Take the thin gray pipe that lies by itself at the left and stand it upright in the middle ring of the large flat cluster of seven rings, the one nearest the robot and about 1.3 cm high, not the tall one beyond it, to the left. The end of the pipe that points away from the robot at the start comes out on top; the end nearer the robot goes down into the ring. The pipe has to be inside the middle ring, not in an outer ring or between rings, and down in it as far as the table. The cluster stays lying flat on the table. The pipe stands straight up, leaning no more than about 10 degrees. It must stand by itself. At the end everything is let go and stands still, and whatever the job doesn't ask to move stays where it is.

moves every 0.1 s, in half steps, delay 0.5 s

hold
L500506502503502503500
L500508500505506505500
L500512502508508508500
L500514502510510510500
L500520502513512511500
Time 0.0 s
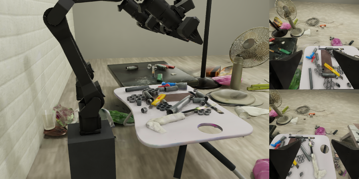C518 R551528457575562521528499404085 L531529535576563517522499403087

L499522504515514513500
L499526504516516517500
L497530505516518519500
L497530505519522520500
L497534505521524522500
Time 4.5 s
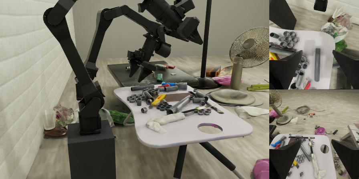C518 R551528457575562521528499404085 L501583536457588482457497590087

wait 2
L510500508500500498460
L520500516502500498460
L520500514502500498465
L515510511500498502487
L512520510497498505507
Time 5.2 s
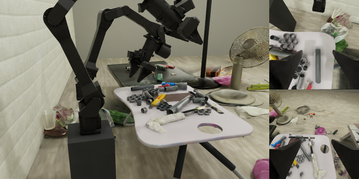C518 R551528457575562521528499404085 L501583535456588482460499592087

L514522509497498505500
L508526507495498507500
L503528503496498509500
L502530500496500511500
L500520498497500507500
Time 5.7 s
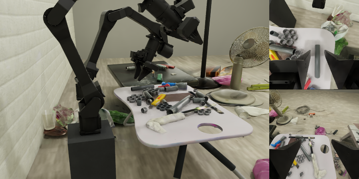C518 R551528457575562521528499404085 L504584538456588481459499591038

L500516500497500507500
L498518500495500507500
L500520498495500507500
L500516498
L502510500
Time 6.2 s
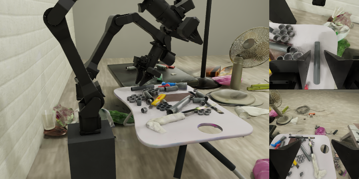C518 R551528457575562521528499404085 L506591539450584478458499591037

L500504500
L500500500500500502463
L500500500500500502463
L500500500500500500478
L498500500500500500484
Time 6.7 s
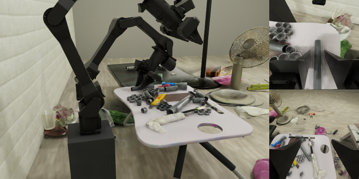C518 R551528457575562521528499404085 L505595539447581476458499591037

L498500500500500500484
L500500500500500500484
L500488500503500493490
L502476502507500486490
L502472500509500484490
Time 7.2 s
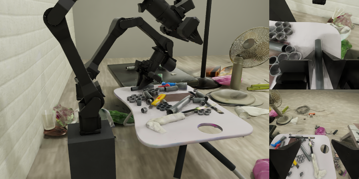C518 R551528457575562521528499404085 L505596539446581476458499591017

L500472500509502484490
L500478500505500487490
L500476498506500489490
L501474494506500490490
L501470494506500490490
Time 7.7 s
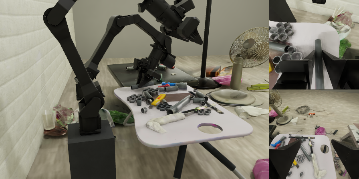C518 R551528457575562521528499404085 L506593539451584478458499591017

L501472494504500489490
L498472492504500489490
L498472492506500490490
L498472492506500490490
L499484496503500493490
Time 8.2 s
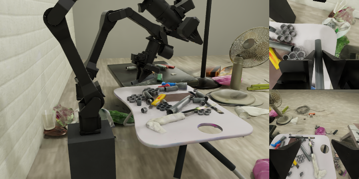C518 R551528457575562521528499404085 L506586539461590483458499591017

L500494498
hold
hold
hold
hold
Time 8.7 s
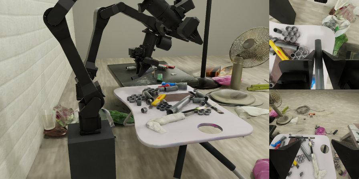C518 R551528457575562521528499404085 L506579537469594487458499591017

hold
L499500496502502498490
L501500487507506492490
L503500477513512483490
L506500464519516473490
L506500454521520467490
L505500448521524458490
L506500443520526452490
L503502440517526449490
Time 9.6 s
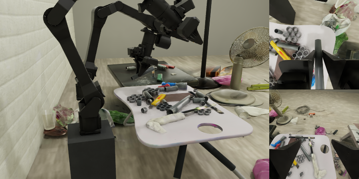C518 R551528457575562521528499404085 L507578535473596490460499592017

L499502439513524446490
L497504439508524445490
L495506442505522448490
L494504446499520451490
L494504454496516456490
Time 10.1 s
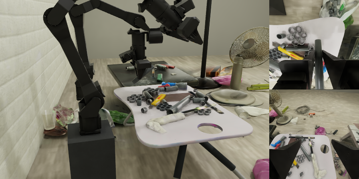C518 R551528457575562521528499404085 L508578523506599509478493597017

L494502462494514462490
L494502473494510473490
L497502484497506484490
L499500494499502494490
hold
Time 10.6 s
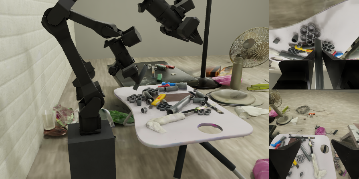C518 R551528457575562521528499404085 L507578508551586508494494600017

hold
hold
hold
L500508498
L500516498
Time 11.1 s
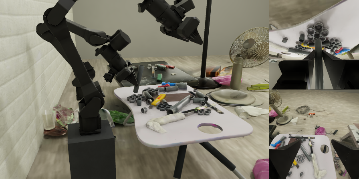C518 R551528457575562521528499404085 L506578503565576502500498600017

L498520498
L498520498
L498516498
L500512500
L500510500
L504508501
L508506500
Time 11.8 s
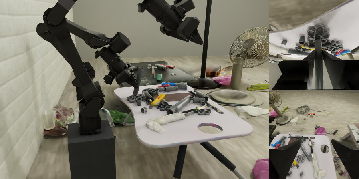C518 R551528457575562521528499404085 L506581503565576501500498600017

L506504501
L502506502501500494490
L498506500499500488490
L496508499500500492490
L496506501500500492490
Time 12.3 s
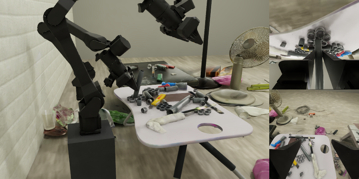C518 R551528457575562521528499404085 L506583503565576502500498600017

L494506501502500489490
L492508502501500485490
L494508499501500487490
L496510501500500492490
L496512501
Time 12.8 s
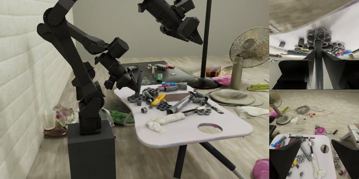C518 R551528457575562521528499404085 L507584503569572501500498600017

L494514501502500498490
L494512501
L494510501
L497508503
L497508503
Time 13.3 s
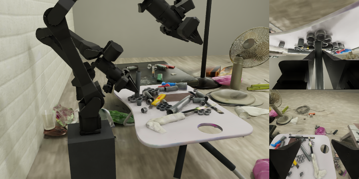C518 R551528457575562521528499404085 L506585503577564502499498600017

L498506502
L496506501
L498504500
hold
hold
hold
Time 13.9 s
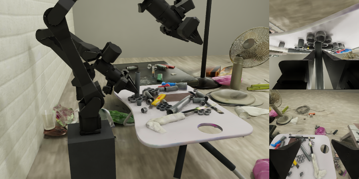C518 R551528457575562521528499404085 L506585503578562501500498600017

L500500500500500500524
L500500500500500498524
L500502500500500500522
hold
L502494500
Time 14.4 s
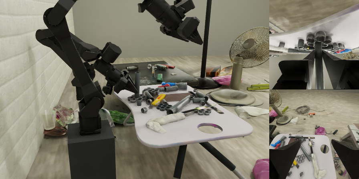C518 R551528457575562521528499404085 L506585503578562501500498600017

hold
hold
L492492500499500506520
L484482500499500513520
L479478498500500516509
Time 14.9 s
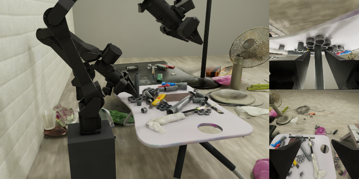C518 R551528457575562521528499404085 L505587503577564502500497600040

L479478498500500516500
L480482500500500516500
L480482500499500515500
L479480498500500516500
L477480499500500516500
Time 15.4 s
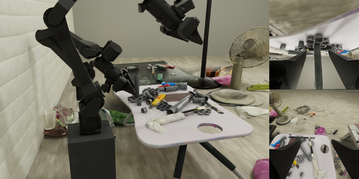C518 R551528457575562521528499404085 L503585503573568502500497600062

L480478500500500516500
L480482500500500516500
L488490501500500508500
L496496499
hold
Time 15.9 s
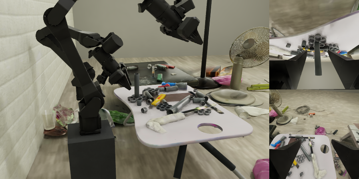C518 R551528457575562521528499404085 L498580503563577502500498600060

hold
hold
hold
hold
hold
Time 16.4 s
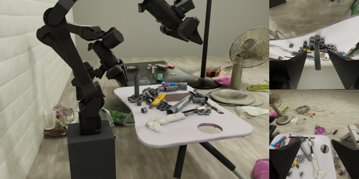C518 R551528457575562521528499404085 L495577503557582502500498600060

hold
hold
hold
hold
hold
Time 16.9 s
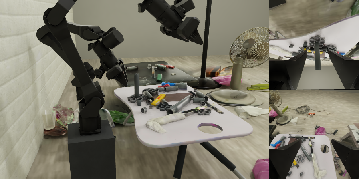C518 R551528457575562521528499404085 L495577503557582502500498600060

hold
hold
hold
hold
hold
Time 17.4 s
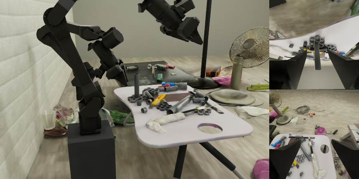C518 R551528457575562521528499404085 L495577503557582502500498600060

done
